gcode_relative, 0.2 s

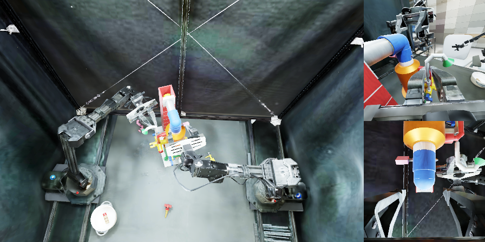R 164 0 401, 83 29 -48, -33 94 0, 61. L 210 108 314, -79 -61 -3, -61 79 -2, 9. Camera -207 7 1226, 44 -2 -90, 4 -100 4

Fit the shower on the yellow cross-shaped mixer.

T1 G91 G1 X0.0 Y0.0 Z0.0 A0.0 B0.0 C0.0 S62.0
T2 G91 G1 X-0.5 Y0.2 Z-4.5 A0.0 B0.0 C0.0 S0.0
